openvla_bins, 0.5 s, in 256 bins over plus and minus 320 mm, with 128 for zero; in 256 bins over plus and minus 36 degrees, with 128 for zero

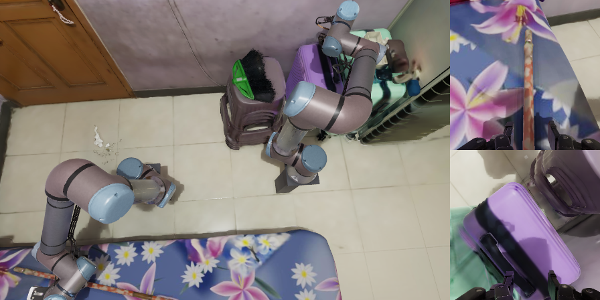R 506 -484 1312, 14 12 98, -85 -50 19, 44. L -687 558 1123, -46 19 87, 18 -94 30, 44. Camera 1839, 0 -30 -95

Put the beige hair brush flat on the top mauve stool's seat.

187 146 119 140 158 185 126 128 128 128 128 128 128 128
